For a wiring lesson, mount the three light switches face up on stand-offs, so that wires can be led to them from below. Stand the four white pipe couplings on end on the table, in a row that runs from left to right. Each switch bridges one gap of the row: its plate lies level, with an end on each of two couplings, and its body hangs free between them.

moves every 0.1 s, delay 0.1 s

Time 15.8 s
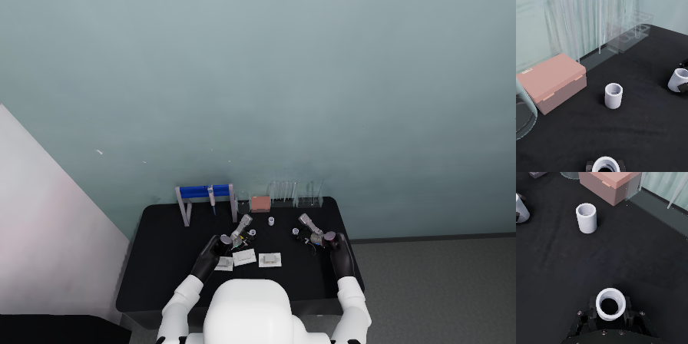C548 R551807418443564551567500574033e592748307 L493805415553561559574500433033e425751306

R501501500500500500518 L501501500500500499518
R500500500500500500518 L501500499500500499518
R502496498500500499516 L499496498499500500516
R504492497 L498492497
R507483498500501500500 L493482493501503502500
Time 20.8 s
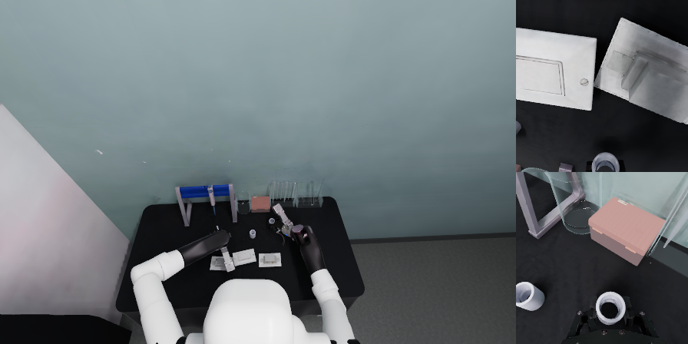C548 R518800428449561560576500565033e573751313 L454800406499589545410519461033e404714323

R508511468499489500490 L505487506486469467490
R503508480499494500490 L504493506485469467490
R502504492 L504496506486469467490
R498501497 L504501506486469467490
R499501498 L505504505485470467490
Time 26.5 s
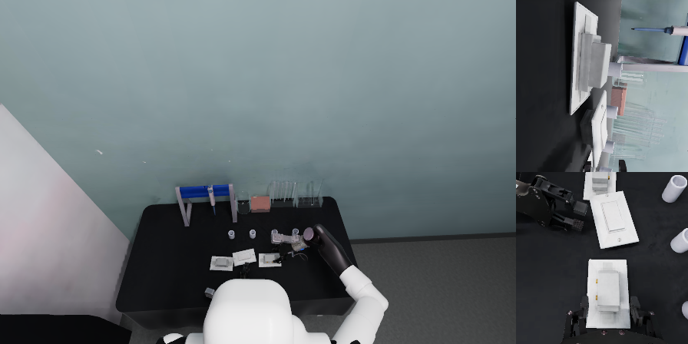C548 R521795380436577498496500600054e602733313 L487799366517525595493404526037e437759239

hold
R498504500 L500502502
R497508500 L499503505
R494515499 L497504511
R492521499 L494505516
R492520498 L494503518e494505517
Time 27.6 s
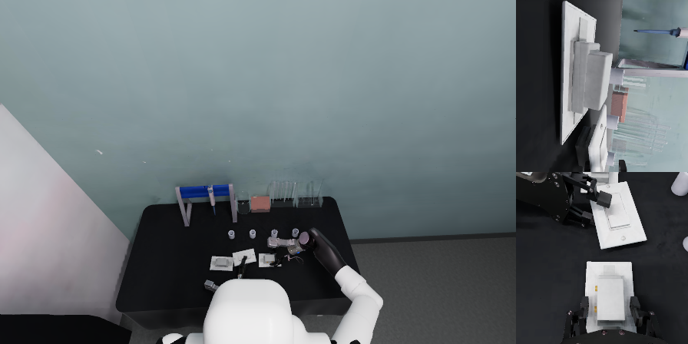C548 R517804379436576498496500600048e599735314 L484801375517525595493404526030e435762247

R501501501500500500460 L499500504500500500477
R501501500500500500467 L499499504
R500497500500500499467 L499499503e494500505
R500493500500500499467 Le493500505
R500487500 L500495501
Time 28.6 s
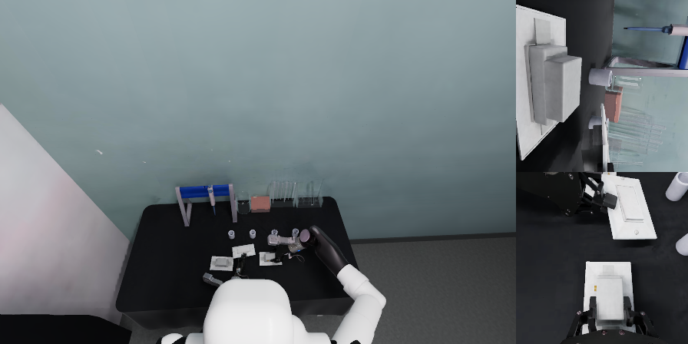C548 R517799379436577498497500600034e601733315 L484793381521525594494404527004e430763253

L488477550505508501496
R499498501 L487490552505508501496
R499498501 L489509542503506501496
R499498501 L490516533503504501496
L495520518
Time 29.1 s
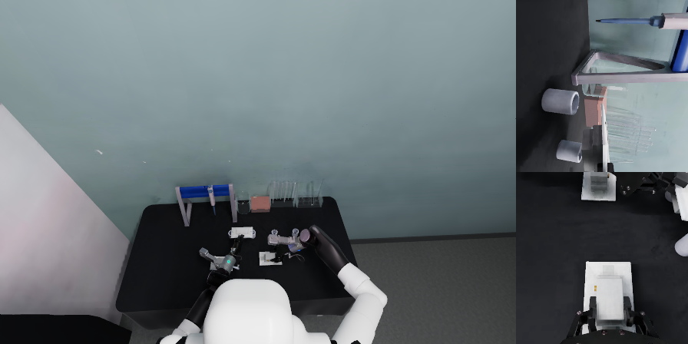C548 R517798380436577498497500600034e601731315 L479790404535519592498402521004e426763270

L498515509
L502508503
L502503501
L502499500
L502498500
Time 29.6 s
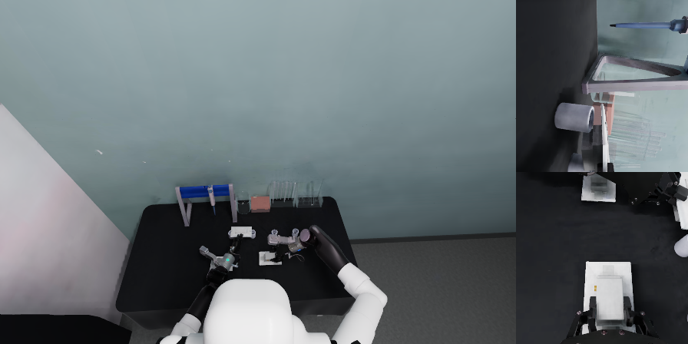C548 R517798380436577498497500600034e601731315 L478794406535519592498402521004e427763275

L502499500
L502499500
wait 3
L501501500
L501503500501499501496
L502507500501498501496
L502509500500497501496
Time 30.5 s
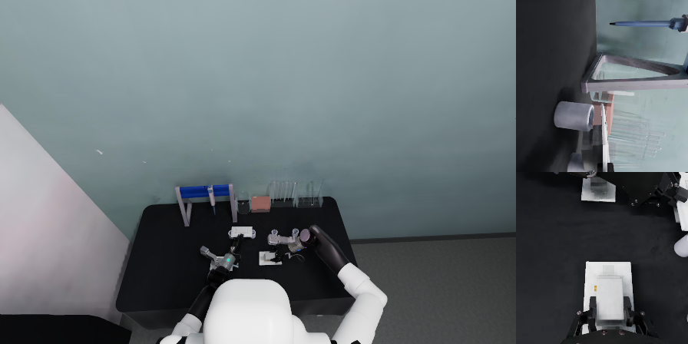C548 R517798380436577498497500600034e601731315 L479795406534518592498402520004e427763275

L501507500
L500505500
R498497500501503503490 L499504500500500501518
R496494500502505505490 L500502500500500501518
R494489498504511510490 L499503497500500501515
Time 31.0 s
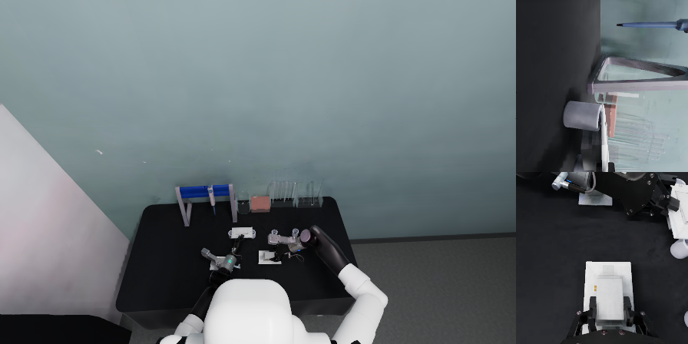C548 R516797380434575501499499600034e603732313 L479797407532519593498402520013e429763274

R490482498506516516490 L498504494
R489479495508520519490 L496501486501501502500
R487477494509523521490 L495497480503502503500
R486477491509522522490 L498488471511505509500
R486478491509522522490 L502479464517508515500
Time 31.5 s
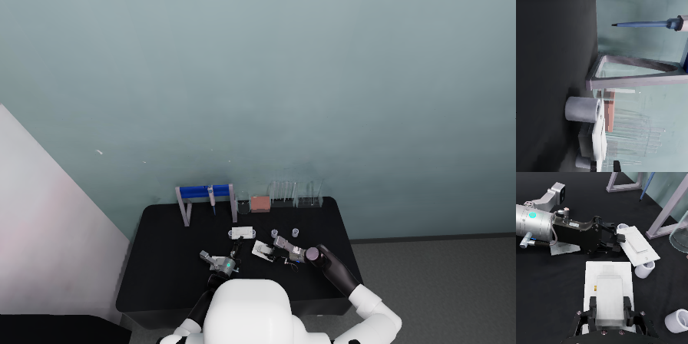C548 R510785382420547537536489593034e610738297 L478795401534514593502401514022e425763270

R485477492508522523490 L508471459524513521500
R484477492508522523490 L513463457530516525500
R484480492507519520490 L513464458530515525500
R485483492506516517490 L513465460529515524500
R490488495504510512490e485515490 L509475471522511518500
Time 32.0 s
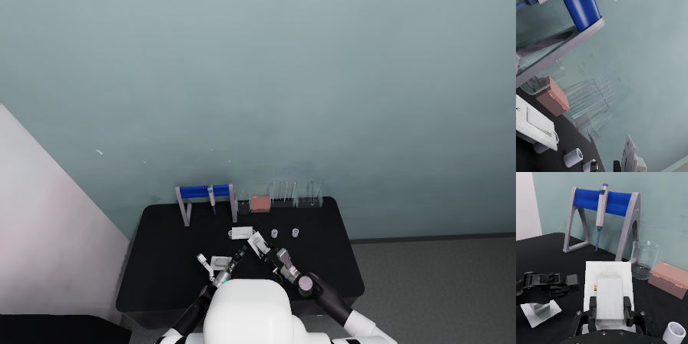C548 R504771381434505575575496566034e606749281 L485775378559486580540420456022e410757263

R492494495501505507490e491508496 L505483481515507512500
R497498499501503502490 L503492490507504506500
R498499498 L500498497
hold
hold
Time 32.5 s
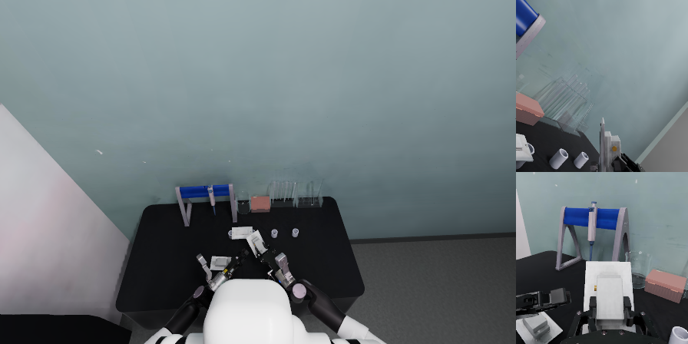C548 R502770380437500578578500563034e603752278 L486770373565482574545431444022e405754263

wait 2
L502500502
L505499505
L509498510
L511498513
L512497514
L511497514
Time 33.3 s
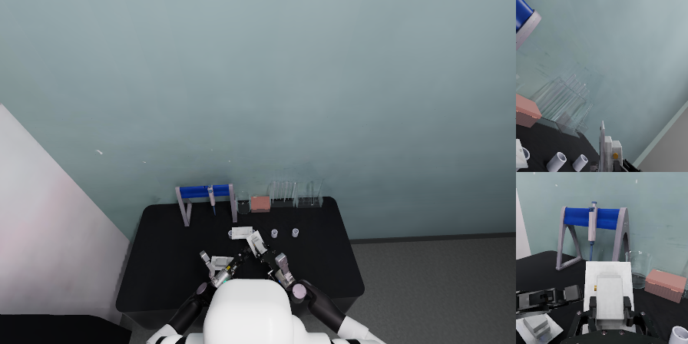C548 R502770380437500578578500563034e603752278 L490769377565482573545431443022e407755266

L508498510
L505499507
L503501504500499501478
L501501502500499501478
L500500500500500500489
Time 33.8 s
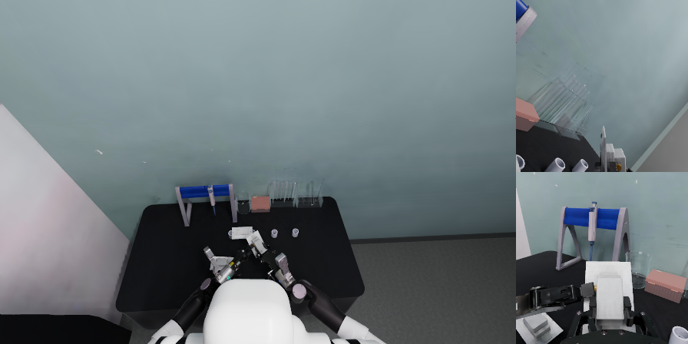C548 R502769380437500578578500563034e603752278 L493769381565483574546431444004e409757269

hold
R500500501500500500515
R500500501500500500515
R503500497500500500513
R506499492
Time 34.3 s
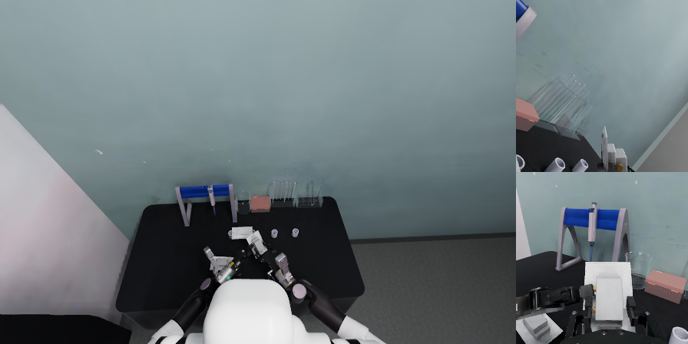C548 R502769380437499578578500563047e604751277 L493769381565482574545431443004e409756269

R517499487 L501500503502499505496
R525498484 L503499505504498509496
R539503492 L506495509509497519496
R548507500 L509495513512497529496
R558512513 L511493517516496536496
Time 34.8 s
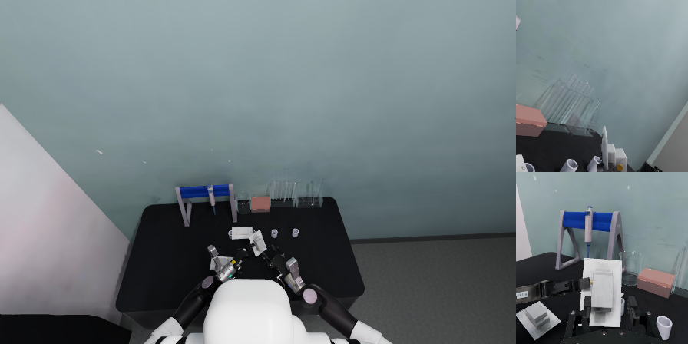C548 R517768376437498578578501563047e612744274 L496770384566494575565453440004e408755273

R563516521499501498500 L513494519518495540496
R558515522 L515497519518495541496
R550513519 L515500520518496541496
R534508514 L516504520518496541496
R522505509500502499500 L516507520518495541496
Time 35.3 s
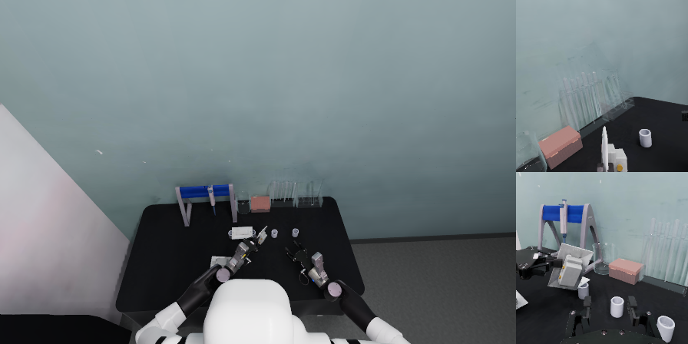C548 R542774385438500578578500562047e619735273 L501772395553517583576533444004e409752287

R509502503 L517513519518495541496
R504502501 L517516520518496541496
R501502500 L516521519517496540496
L516523519517496539497
L515525516514496534496
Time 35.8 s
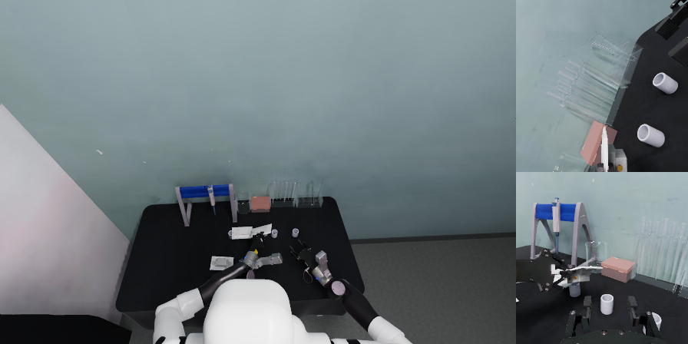C548 R545774386439500579579500561047e619735274 L508783404529521593530591470004e422752303

L513525514512497528496
L509523510508498519496
L505520506505499511496
L502512503503499505496
L501507501
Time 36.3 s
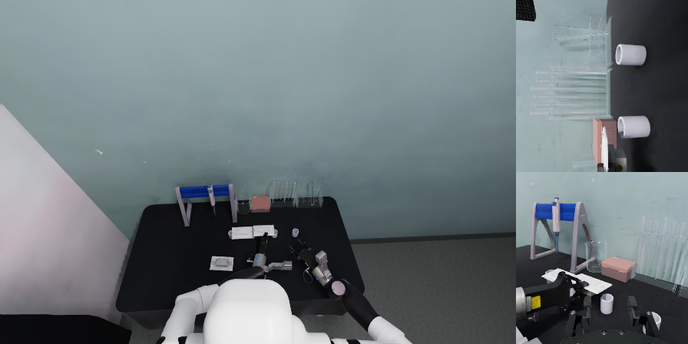C548 R545774386439500579579500561047e619735274 L511794409519517597501599483004e436751309

L501502500
hold
hold
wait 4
L501502500
L501504500
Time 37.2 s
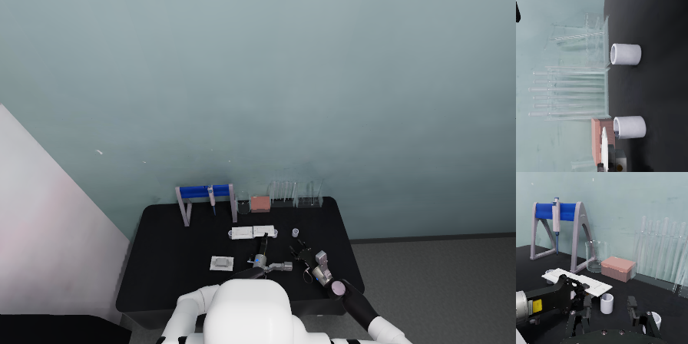C548 R545774386439500579579500561047e619735274 L511795409519516597501599484004e437752309

L500506500
L499508500499501500496
L499507500
L499505500
L499504500500499501518
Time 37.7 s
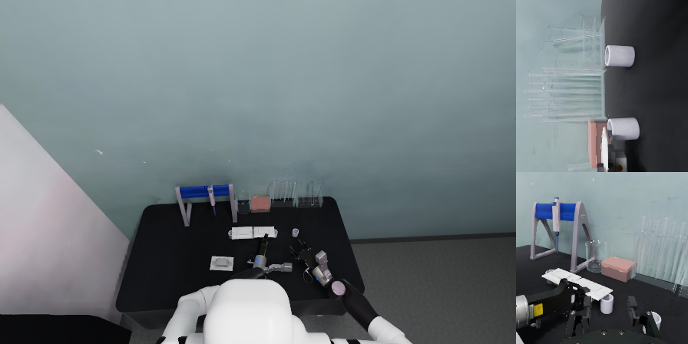C548 R545774386439500579579500561047e619735274 L511798409520516597501599483004e438752308

L500503500500500500518
L499503497500500500514
L498503494
L495501487
L494499482498500500500
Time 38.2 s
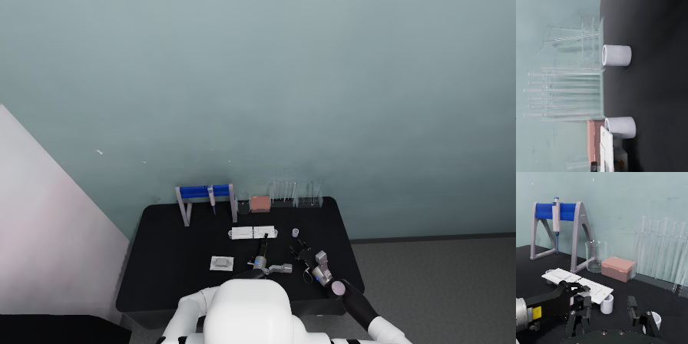C548 R545774386439500579579500561047e619735274 L511798407520516597501599484021e437752308

L489493481495501500534
L486486481492501499534
L481478486490501498522
L480474489487502498505
L476470491486502498500
